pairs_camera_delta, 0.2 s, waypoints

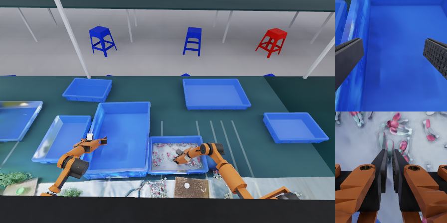R 51 300 994, -36 40 85, 62 -58 53, 7. L -399 155 934, 0 -11 99, 100 1 0, 73. Base. Camera 971, 2 -67 -74

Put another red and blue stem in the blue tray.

R: position x=+0 y=+1 z=+2 rotation rx=-0.2 ry=+0.0 rz=+0.0 grip=-7 | base forward=+0 left=+0 turn_left=+0.0
